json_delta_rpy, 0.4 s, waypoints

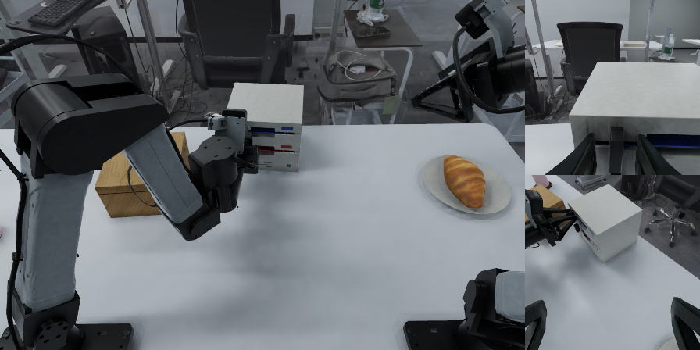R 275 -256 288, 55 63 -55, 75 -66 -2, 97. L 384 57 121, 99 -11 -2, -11 -99 1, 31. Camera -178 0 563, 70 1 -71, 0 -100 -2

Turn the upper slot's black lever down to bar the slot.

{"right": {"position": {"x": -0.1, "y": 0.2, "z": -0.1}}, "left": {"position": {"x": -10.8, "y": 1.8, "z": 1.0}, "rotation": {"roll": 0.3, "pitch": -0.1, "yaw": 0.2}}}
